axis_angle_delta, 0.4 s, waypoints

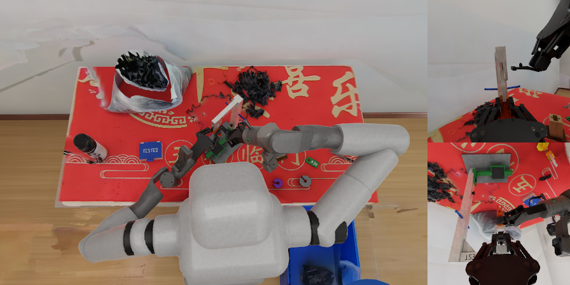R 316 -29 328, 38 37 -85, -70 71 -1, 17. L 363 16 261, 65 -71 27, -74 -67 0, 15. Camera 0 44 1200, 32 -1 -95, -5 -100 0

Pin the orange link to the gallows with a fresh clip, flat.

right position: 0.3 -0.1 -0.4; rotation: 0.48 -0.50 0.72 6.0; gripper: 0.0
left position: 0.0 0.0 0.6; rotation: -0.50 -0.86 -0.02 0.1; gripper: 0.0
